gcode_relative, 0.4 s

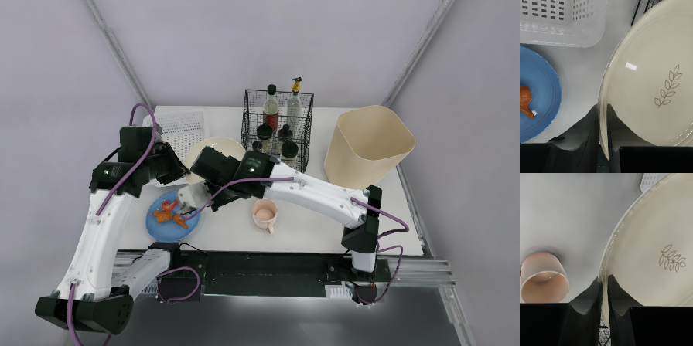R 176 124 237, 22 48 -85, 81 40 44, 4. L 238 248 242, 66 -17 -73, 24 -87 42, 5. Camera -123 10 837, 51 2 -86, 2 -100 -1

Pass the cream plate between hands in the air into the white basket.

T1 G91 G1 X-0.2 Y-0.4 Z-0.1 A-0.2 B0.4 C0.5 S28.4
T2 G91 G1 X-0.4 Y0.4 Z-0.4 A0.2 B0.1 C-0.1 S0.0
